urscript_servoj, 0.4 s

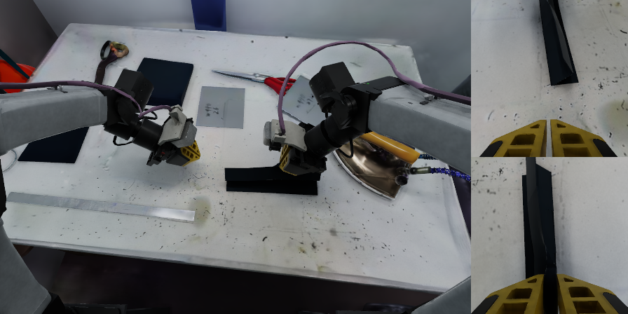R joints 20 105 74 -48 -29 -64, 318 -111 85, -2 51 -86, 100 -5 -6, 9. L joints -14 115 74 -41 54 80, 337 90 77, -12 -81 -58, -99 13 1, 3. Camera 51 -10 600, 48 1 -88, 2 -100 0
servoj([0.3448, 1.8395, 1.2851, -0.8461, -0.5047, -1.1194]) # right
rq_move(232) # right
servoj([-0.2417, 2.0141, 1.2973, -0.7230, 0.9455, 1.3919]) # left
rq_move(248) # left

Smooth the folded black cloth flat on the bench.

servoj([0.3176, 1.8632, 1.4882, -0.9719, -0.5653, -1.1639]) # right
rq_move(255) # right
rq_move(247) # left
